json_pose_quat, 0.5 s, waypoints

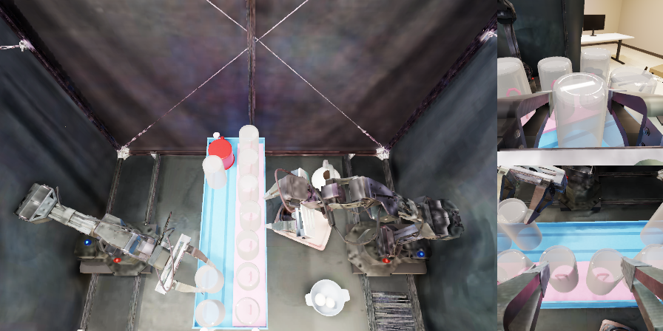R -2 -43 532, -2 82 -58, 100 3 1, 63. L -137 114 385, -37 -92 -13, -93 38 0, 55. Camera -208 -7 1213, 43 2 -90, 1 -100 -1
{"right": {"position": [-0.002, -0.043, 0.532], "rotation": [0.326, -0.617, -0.639, -0.324], "gripper": 0.063}, "left": {"position": [-0.137, 0.114, 0.385], "rotation": [0.546, 0.420, -0.624, 0.369], "gripper": 0.055}}

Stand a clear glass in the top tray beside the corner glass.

{"right": {"rotation": [0.325, -0.617, -0.639, -0.324]}, "left": {"position": [-0.138, 0.119, 0.370], "gripper": 0.041}}
